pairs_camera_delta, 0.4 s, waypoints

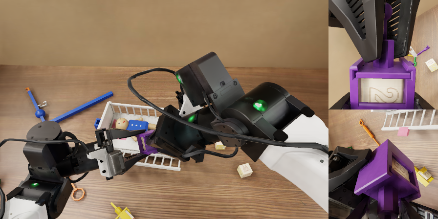R -17 69 482, -62 31 72, 74 54 40, 26. L -48 73 520, 95 -22 21, 22 97 4, 42. Camera 703, -4 -60 -80

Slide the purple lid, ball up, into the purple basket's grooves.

R: position x=+30 y=-17 z=-33 rotation rx=+1.1 ry=+0.4 rz=+0.5 grip=-1 | L: rotation rx=+0.0 ry=+0.0 rz=-0.1 grip=-12
